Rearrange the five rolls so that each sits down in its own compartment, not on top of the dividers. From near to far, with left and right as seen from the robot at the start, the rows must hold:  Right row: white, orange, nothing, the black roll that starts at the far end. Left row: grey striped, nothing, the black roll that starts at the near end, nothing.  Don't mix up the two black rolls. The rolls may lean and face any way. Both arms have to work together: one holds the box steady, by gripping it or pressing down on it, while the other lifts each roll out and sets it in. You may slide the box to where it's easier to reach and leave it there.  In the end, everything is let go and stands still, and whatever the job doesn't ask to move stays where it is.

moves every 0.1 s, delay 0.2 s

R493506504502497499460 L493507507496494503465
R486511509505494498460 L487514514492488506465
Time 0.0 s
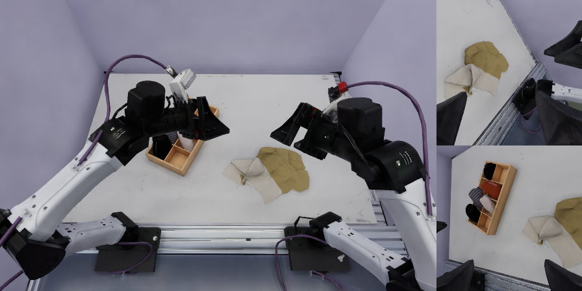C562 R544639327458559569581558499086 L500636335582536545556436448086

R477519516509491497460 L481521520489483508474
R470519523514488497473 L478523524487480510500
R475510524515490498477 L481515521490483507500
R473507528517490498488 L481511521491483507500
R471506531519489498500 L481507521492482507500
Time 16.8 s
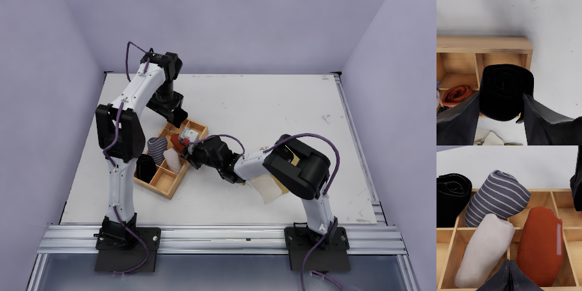C562 R466702344414531541543499590003 L457693381481598505540503592049

L500498501
L499498501
L513497495
L527495489
L527495488
L534496483
L535496482
L525496485
L518508487
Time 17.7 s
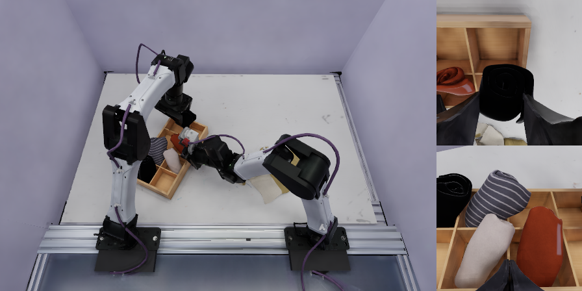C562 R465702344414531541543499590003 L467693377482598507541501591049

L510519490
L502530493
L501536497
L502533501
L503529503503501500490
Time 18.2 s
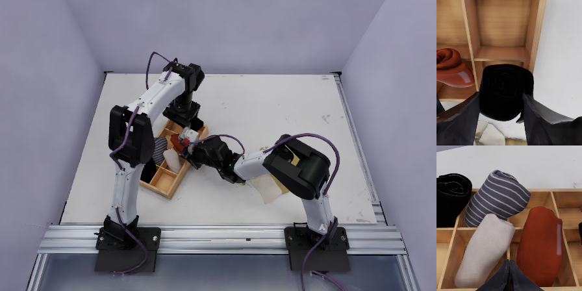C562 R465702344414531541543499590003 L472700372480598503539505592049

L502520503503501500490
L502513501
L501508500
L500507498
L500506498500501501514
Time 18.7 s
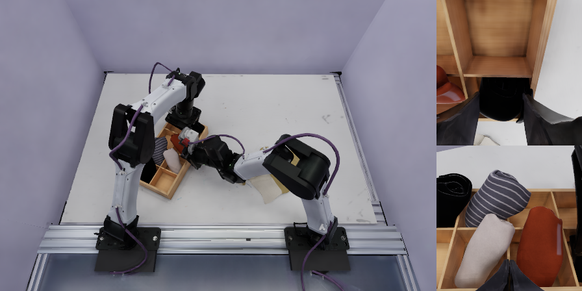C562 R465702344414531541543499590003 L473706374481598505539502592049

L500506498500501501511
L500504498500501501510
L500503501
L501502501
L500501502
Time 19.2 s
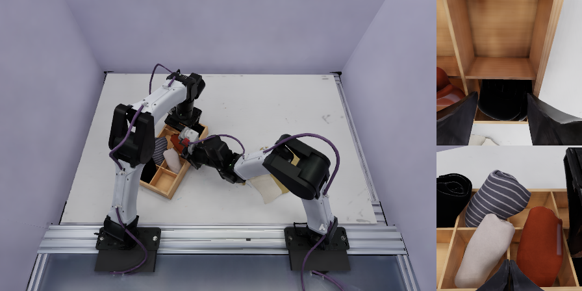C562 R466702344414531541543499590003 L472707373481598504539503592058

L500487502
L500473501
L494462500501503500500
L488453499501506500500
L476456493500513501500
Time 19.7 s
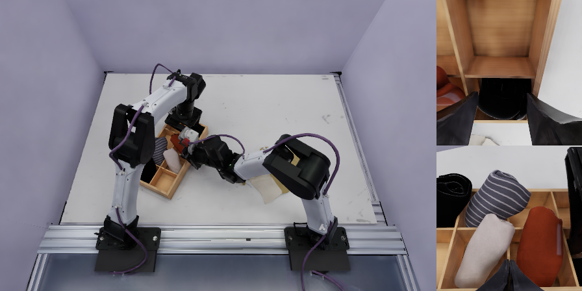C562 R466702344414531541543499590003 L473704373481598505540503592058

L465460488499519501500
L460469478498523502500
L458480469497525503500
L466491462496527502500
L476496463498527501500
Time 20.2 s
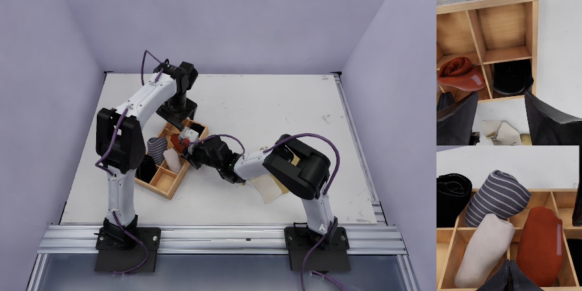C562 R466702344414531541543499590003 L465691369483598511556500583058

L485498474499521500500
L489498479499519499500
L492498483500516499500
L492501480498515499500
L492499480498513499500
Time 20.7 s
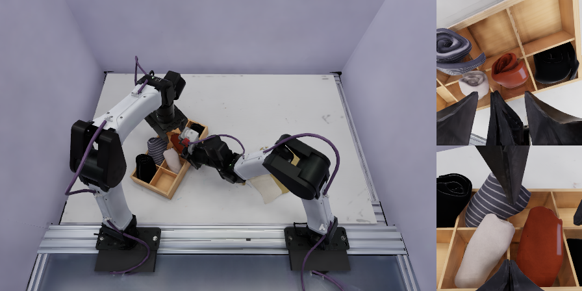C562 R466702344414531541543499590003 L459691357485598515575502566058

L495497488499510498500
L496498490498509498500
L496499490498507498500
L496501488497507498500
L496500487497507499500
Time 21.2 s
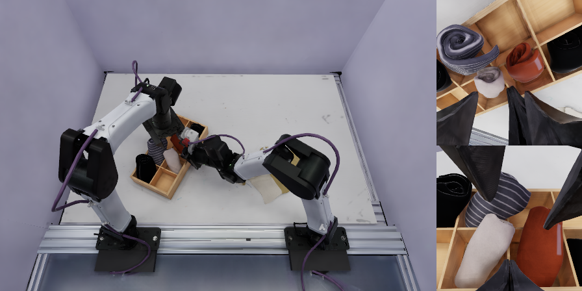C562 R466702344414531541543499590003 L457690352487598517583502556058

L496499488498507498500
L496499489498506498500
L497499491498505498500
L498499494498503499500
L499500497498502499500
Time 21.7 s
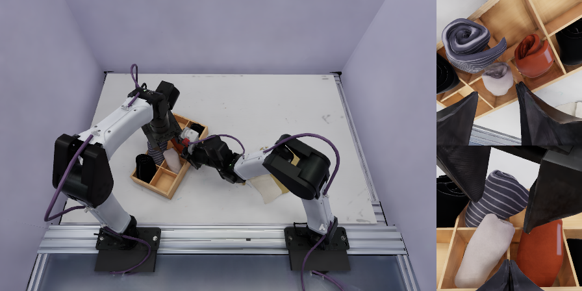C562 R466702344414531541543499590003 L456690348488598517586502551058

L499500497497501499500
L499500497497501499500
L499500497497501499500
L499500497497501499500
L499500497
L499500497
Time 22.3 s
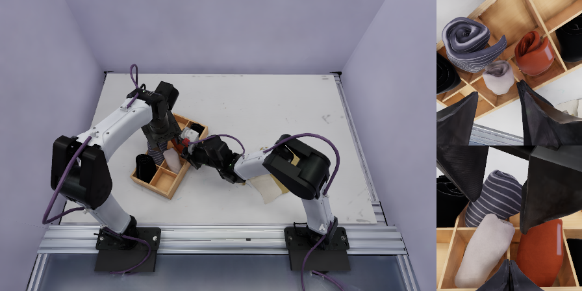C562 R466702344414531541543499590003 L456690348489598518587501549058

L499500498
hold
hold
L499500502
L499500503
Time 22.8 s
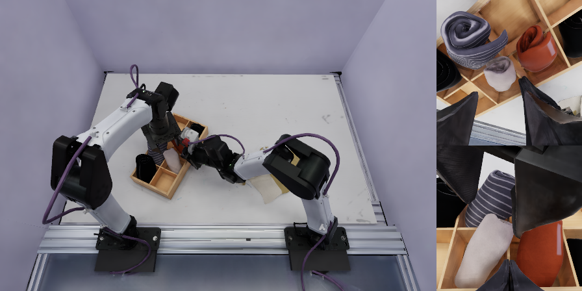C562 R466702344414531541543499590003 L456690347489598515587502549058

L500500503
L501500502
L501500502
hold
hold
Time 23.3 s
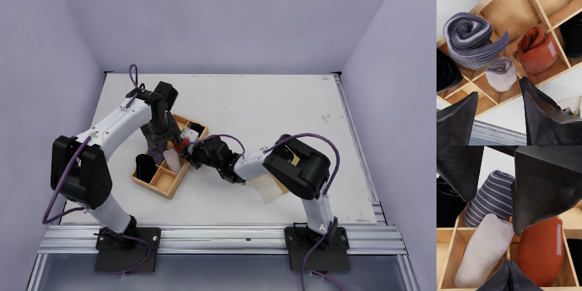C562 R466702344414531541543499590003 L456690347489598516587502549058

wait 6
L499510500
L498520500
L497529500
L496536497
L496535498
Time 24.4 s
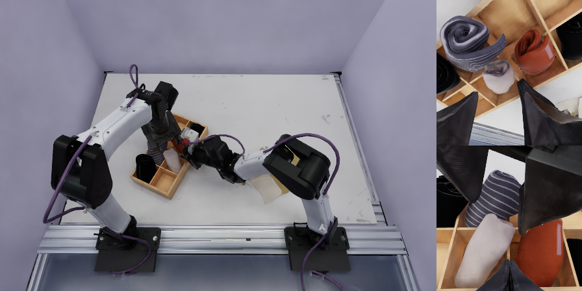C562 R466702344414531541543499590003 L456693348490598517587501549058

L497531500
L498521501
L498514500
L497509498
L497508496
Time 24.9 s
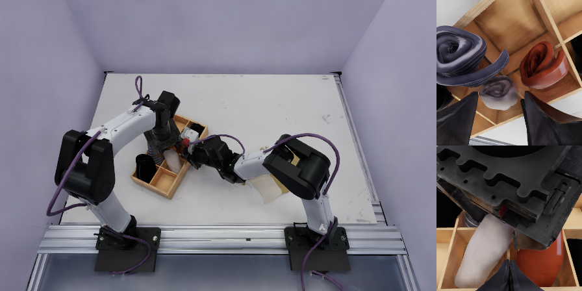C562 R466702344414531541543499590003 L456701348490598516587501549058

L496508494
L496506495
L498502498
hold
L500499500500500500460
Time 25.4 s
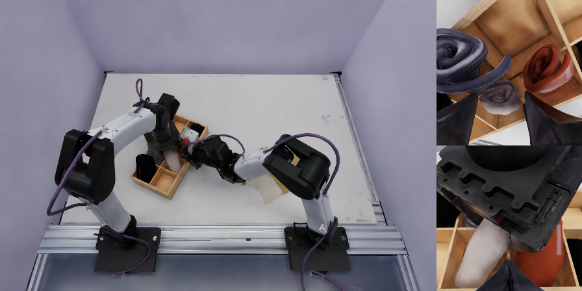C562 R466702344414531541543499590003 L455703347489598515587502549058

L500500499500500500460
L500499499500500500460
L497500496499500502464
L497500496499500502464
L497500496499500502464
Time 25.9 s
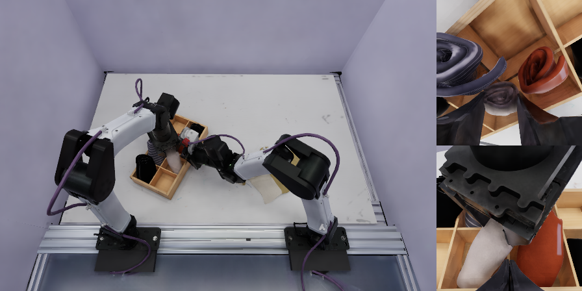C562 R465702344414531540542500591003 L456703348491598517587500549037

L495487500
L493474503
L493455506
L494439510
L496449507
L498466503
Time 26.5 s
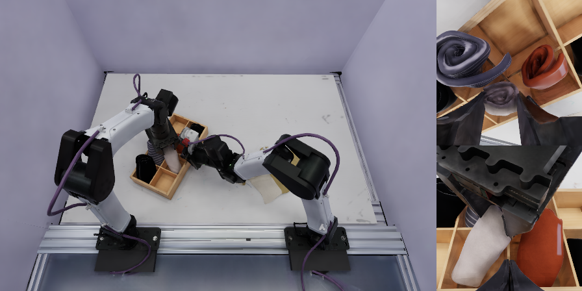C562 R465702344414531540542500591003 L454696349489598515587503549037

L498484498
L500489499
L502489504503500498490
L503489507504500497490
L503489507504500497490
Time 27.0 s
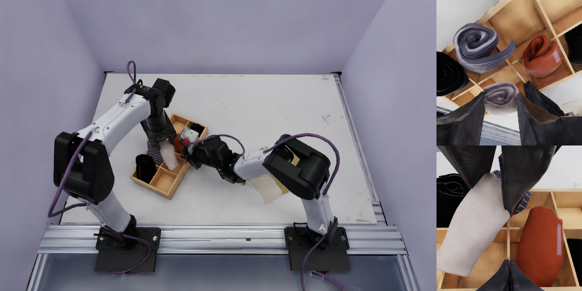C562 R465702344414531540542500591003 L453690348487598512587505549037

L503489507504500497490
L503492505503500498490
L503496502
L503500500
L502502499
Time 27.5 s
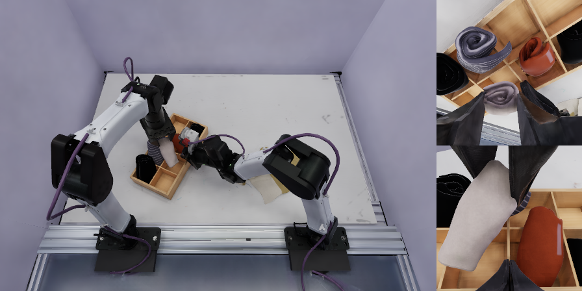C562 R465702344414531540542500591003 L453687351488598516587502549037

L502502499
L502502499
L501502500
L501502500
hold
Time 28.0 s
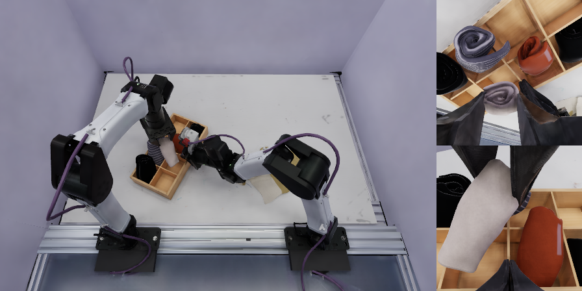C562 R465702344414531540542500591003 L453687350489598516587502549037

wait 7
L494502487
L487502473
L481503460
L478501453
L482498466
L488510475
L493523482
L497537485
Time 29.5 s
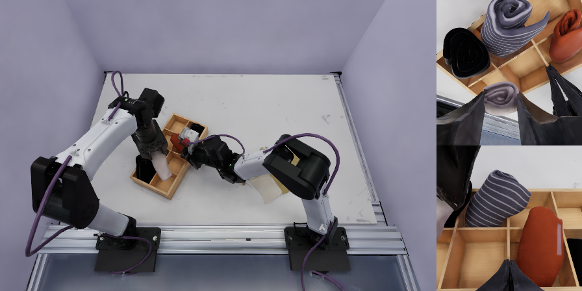C562 R465702344414531540542500591003 L447687337489598516587502550037

L500540489
L503534496503501498490
L504530497504501498490
L503520497503501499490
L503512497
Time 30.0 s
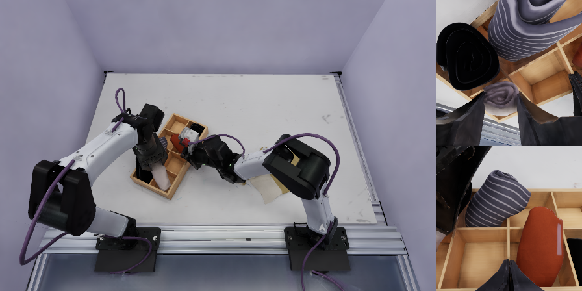C562 R465702344414531540542500591003 L446699332489598514587503550037

L502506497
L502504497
L501505496501500500524
L501505496501500500524
L500504496500500500523
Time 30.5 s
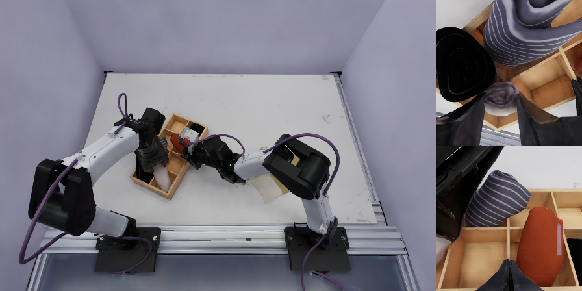C562 R465702344414531540542500591003 L447702332489598515587502549037

hold
hold
hold
hold
L499485501
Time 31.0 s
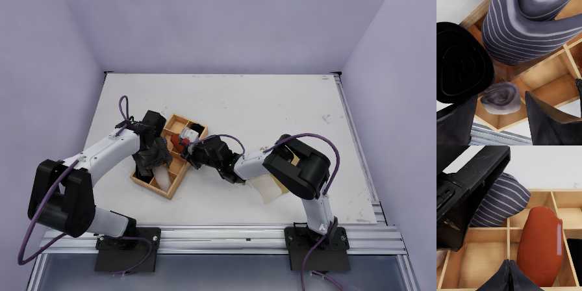C562 R465702344414531540542500591003 L447703331490598515587501549059

L499471501
L500460504500498501500
L502454510
L506465520500491501500
L508479527499486502500
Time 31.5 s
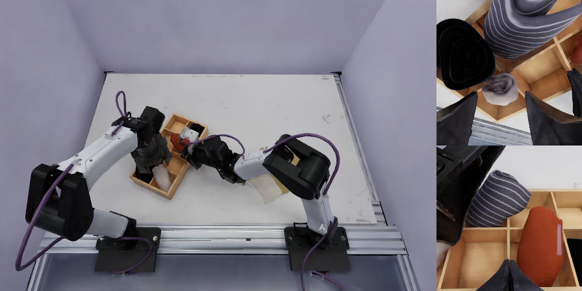C562 R465702344414531540542500591003 L448694333491598518587499550059

L511493534497481503500
L513502538496479504500
L512503533497482504500
L510501531499483503500
L508499527499484503500
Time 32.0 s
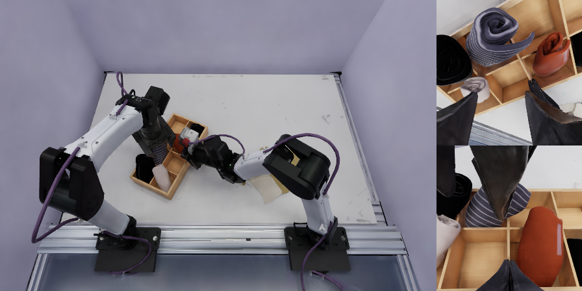C562 R465702344414531540542500591003 L452690347486598516576500565059

L507499525499486503500
L506500522499488503500
L505502515498490503500
L504501511498492503500
L503501510497494503500
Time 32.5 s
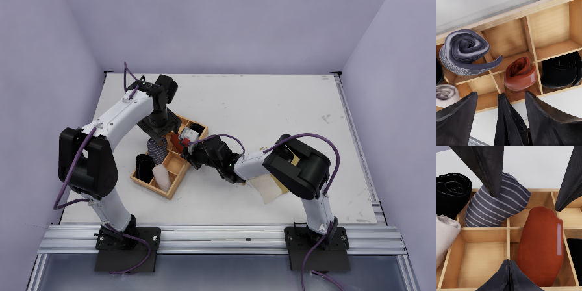C562 R465702344414531540542500591003 L455690357483597516564499577059

L503501509497495503500
L502502508497495503500
L502502507497495503500
L502502507497496503500
L502501505498497503500
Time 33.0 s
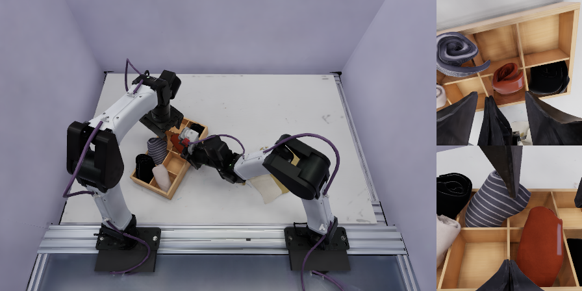C562 R465702344414531540542500591003 L457690361481597515559499581059

L501502503498499503500
L500502500497499503500
L500502499497500503500
L499502500497500503500
L499502500497500503500
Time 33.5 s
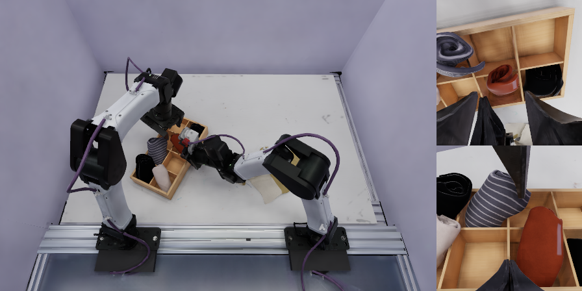C562 R465702344414531540542500591003 L457690362481597515556499583059

L500502500498500502500
L500502499
L499500498
hold
hold
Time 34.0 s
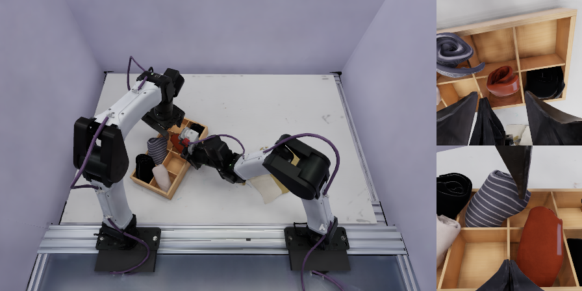C562 R465702344414531540542500591003 L457690362479597512556502583059

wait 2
L502510500
L504520499
L504529499
L504536498
L503535500
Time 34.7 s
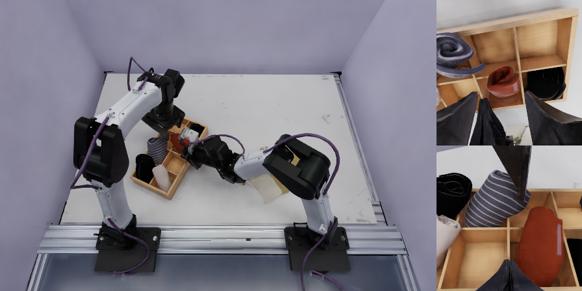C562 R465702344414531540542500591003 L457693362478597512556502583059

L502532502
L502523502
L502515501
L502510501
L501509499
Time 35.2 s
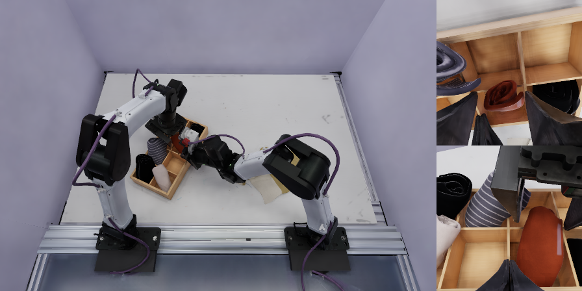C562 R465702344414531540542500591003 L458701362478597512556502583059

L500509497
L500509497
L500507497
L500504499
L500502499499501500460
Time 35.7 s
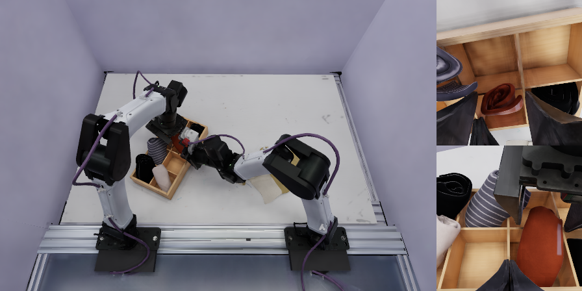C562 R465702344414531540542500591003 L458703362479597513556502583059

L500501499499501500460
L500501499499501500460
L500500498499501500469
L500500498499501500469
L500500498499500500469
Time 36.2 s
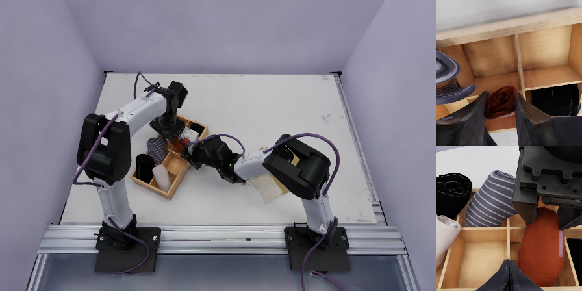C562 R465702344414531540542500591003 L458703362479597513556501583032

L497491500
L494482502
L491470506
L488459510
L486451513
L483450511
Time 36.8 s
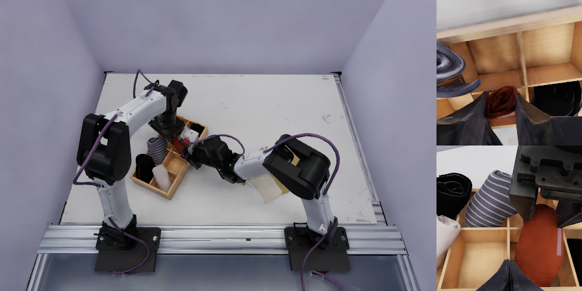C562 R465702344414531540542500591003 L458699362478597512557503582032

L485463505
L490477500
L494490496
L496493498
L497493501
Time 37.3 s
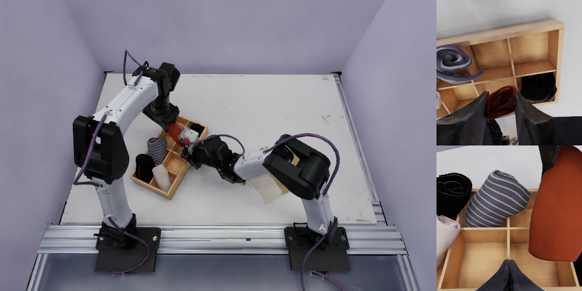C562 R465702344414531540542500591003 L454688365478597512557502582031

L498493503
L499494504
L500497502
L501498501
hold
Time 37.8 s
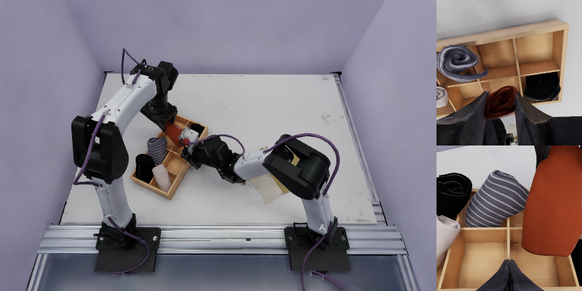C562 R465702344414531540542500591003 L453686365478597512557503582031

hold
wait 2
L493499488
L486499475
L485499473
L482495467
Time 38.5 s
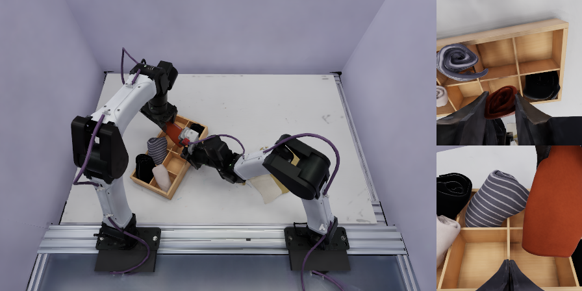C562 R465702344414531540542500591003 L452688363478597510557504582031

L483492468505501499490
L483497468503501500490
L490509472
L499520480503501500490
L506535484
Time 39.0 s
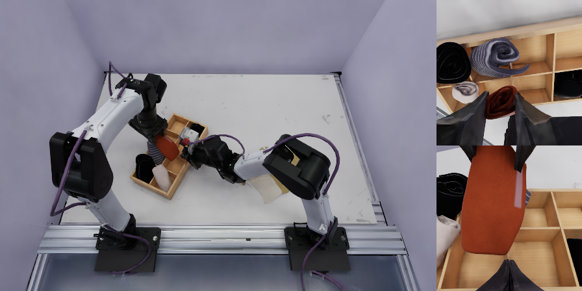C562 R465702344414531540542500591003 L445686350478597510556504583031

L511540488
L514535495505500499490
L514531498506500499490
L509520498504499500490
L505512499503499500490
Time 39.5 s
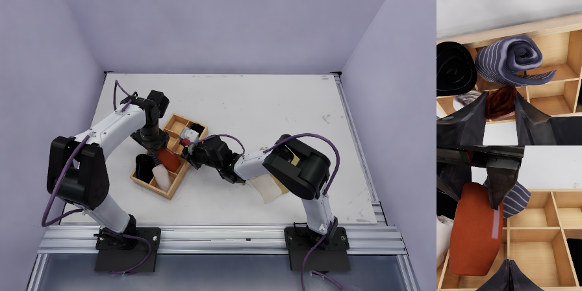C562 R465702344414531540542500591003 L447699345479597510558504582031

L503506500503499500490
L502506498
L502506497501499501534
L501505495500499501534
L501503496501499501532
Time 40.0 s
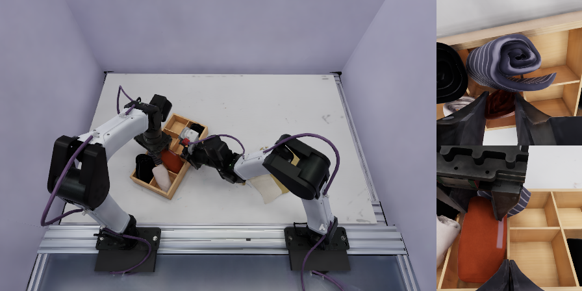C562 R465702344414531540542500591003 L448701345479597512557502582032

L500502498
hold
L498498501
L498497501
L498482501
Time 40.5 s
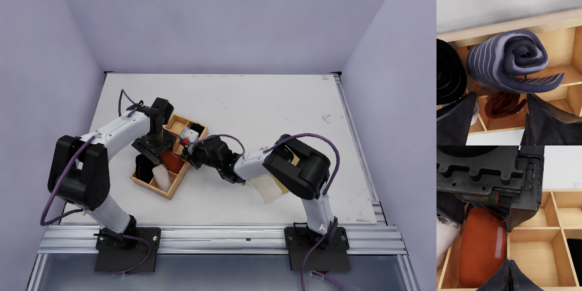C562 R465702344414531540542500591003 L449703344479597512557502582064

L499467500
L496459498500502500506
L494454497500505500506
L489466492499513500505
L484478487497520501500
